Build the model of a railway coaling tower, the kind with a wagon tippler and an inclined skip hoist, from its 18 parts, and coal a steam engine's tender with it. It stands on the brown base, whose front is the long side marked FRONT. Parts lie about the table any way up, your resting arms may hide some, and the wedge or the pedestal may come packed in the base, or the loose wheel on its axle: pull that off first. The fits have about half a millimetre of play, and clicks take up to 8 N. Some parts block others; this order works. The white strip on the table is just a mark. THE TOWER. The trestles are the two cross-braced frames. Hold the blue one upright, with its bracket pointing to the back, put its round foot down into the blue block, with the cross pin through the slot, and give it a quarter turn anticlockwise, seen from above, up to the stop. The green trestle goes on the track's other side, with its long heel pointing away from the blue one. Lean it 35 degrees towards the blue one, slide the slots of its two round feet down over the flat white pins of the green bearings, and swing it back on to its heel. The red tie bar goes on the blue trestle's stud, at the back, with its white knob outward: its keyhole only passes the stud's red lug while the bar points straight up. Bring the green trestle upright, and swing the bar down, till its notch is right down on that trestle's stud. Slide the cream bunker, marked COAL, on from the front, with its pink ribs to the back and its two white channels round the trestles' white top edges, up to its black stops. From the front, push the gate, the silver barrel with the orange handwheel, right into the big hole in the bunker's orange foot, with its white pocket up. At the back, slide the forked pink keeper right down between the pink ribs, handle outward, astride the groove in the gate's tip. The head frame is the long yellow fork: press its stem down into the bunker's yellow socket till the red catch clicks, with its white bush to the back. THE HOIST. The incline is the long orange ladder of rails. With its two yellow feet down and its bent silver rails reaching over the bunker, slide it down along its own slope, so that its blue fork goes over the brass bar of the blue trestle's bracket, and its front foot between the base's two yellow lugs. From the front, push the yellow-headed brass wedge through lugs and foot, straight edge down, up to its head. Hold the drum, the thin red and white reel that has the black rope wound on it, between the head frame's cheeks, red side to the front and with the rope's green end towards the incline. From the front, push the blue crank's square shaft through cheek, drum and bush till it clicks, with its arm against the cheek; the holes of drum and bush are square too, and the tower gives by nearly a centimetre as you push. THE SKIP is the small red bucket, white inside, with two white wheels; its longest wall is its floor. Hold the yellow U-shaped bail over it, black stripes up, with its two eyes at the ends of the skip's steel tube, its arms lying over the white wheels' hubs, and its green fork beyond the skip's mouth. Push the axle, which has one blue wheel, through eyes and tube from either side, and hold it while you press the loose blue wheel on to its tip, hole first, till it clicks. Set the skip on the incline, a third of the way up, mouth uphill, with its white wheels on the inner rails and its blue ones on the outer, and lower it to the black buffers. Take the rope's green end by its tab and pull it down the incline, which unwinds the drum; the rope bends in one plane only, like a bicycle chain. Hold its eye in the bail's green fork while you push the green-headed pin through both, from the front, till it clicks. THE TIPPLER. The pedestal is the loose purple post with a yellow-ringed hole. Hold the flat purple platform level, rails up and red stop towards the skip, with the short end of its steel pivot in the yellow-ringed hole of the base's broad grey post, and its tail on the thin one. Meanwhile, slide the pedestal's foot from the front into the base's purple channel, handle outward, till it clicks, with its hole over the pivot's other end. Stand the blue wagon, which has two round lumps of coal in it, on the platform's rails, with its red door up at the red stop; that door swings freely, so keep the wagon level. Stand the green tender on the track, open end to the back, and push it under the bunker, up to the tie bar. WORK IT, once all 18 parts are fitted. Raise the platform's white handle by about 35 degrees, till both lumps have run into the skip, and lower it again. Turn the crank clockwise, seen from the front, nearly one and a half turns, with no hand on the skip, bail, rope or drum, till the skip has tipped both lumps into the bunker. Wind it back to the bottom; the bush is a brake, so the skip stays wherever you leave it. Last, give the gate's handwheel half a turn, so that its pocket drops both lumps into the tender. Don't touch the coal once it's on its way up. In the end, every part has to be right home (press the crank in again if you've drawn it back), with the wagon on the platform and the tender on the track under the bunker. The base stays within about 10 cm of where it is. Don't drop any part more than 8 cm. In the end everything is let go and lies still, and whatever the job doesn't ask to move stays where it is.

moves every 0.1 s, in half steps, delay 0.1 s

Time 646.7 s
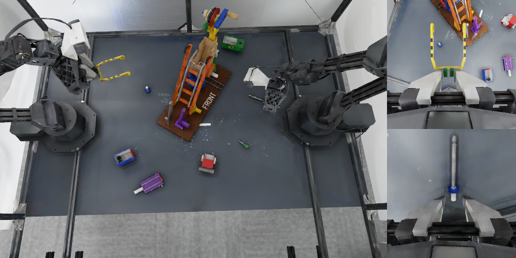C573 R572739348509599496541500591032 L424672342547586518535500406018

R501518498
R504518497
R504512497
R501506498
